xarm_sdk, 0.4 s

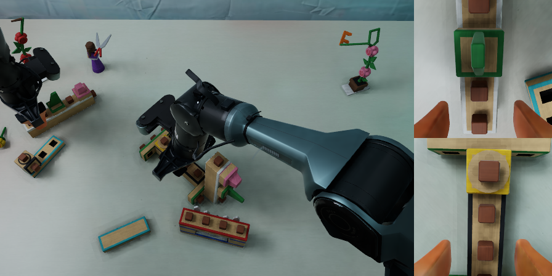R 297 20 58, 9 11 -99, 72 -69 -1, 53. L 409 346 56, 0 0 -100, -80 -60 0, 53. Camera -11 -3 706, 48 -3 -88, -2 -100 2
right.set_servo_cartesian([297.0, 20.2, 57.7, -179.6, -8.2, 46.2])
right.set_gripper_position(449)
left.set_servo_cartesian([408.5, 345.7, 55.6, -179.9, -0.1, -53.0])
left.set_gripper_position(449)

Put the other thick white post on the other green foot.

right.set_servo_cartesian([298.5, 18.4, 37.7, -179.5, -7.8, 46.4])
right.set_gripper_position(457)
left.set_servo_cartesian([409.2, 346.8, 37.2, -179.8, 0.0, -53.2])
left.set_gripper_position(455)
